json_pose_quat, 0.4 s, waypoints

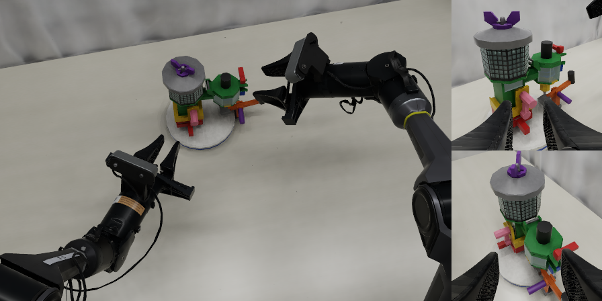R 472 -127 212, 38 79 -49, 90 -43 0, 49. L 395 63 159, 85 -50 -17, -51 -86 0, 25. Camera -6 9 986, 42 -5 -91, -13 -99 0
{"right": {"position": [0.472, -0.127, 0.212], "rotation": [0.269, -0.729, -0.462, -0.428], "gripper": 0.049}, "left": {"position": [0.395, 0.063, 0.159], "rotation": [0.170, 0.736, -0.203, 0.623], "gripper": 0.025}}

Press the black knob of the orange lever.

{"done": true}
